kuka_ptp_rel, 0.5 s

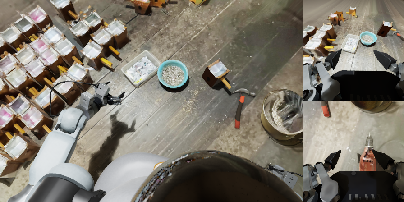R joints -96 39 27 93 61 -26 12, 265 -476 118, 41 -6 -91, -15 -99 0, 91. L joints 90 -60 -42 -107 -23 21 18, 420 327 285, 79 -22 -57, -27 -96 0, 92. Camera 106 56 1236, 30 9 -95, 30 -96 0

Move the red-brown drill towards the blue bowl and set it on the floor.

R: PTP_REL {A1 -10.56, A2 -2.16, A3 5.49, A4 1.52, A5 1.74, A6 3.42, A7 -2.84}
R: GRIP(92.2)
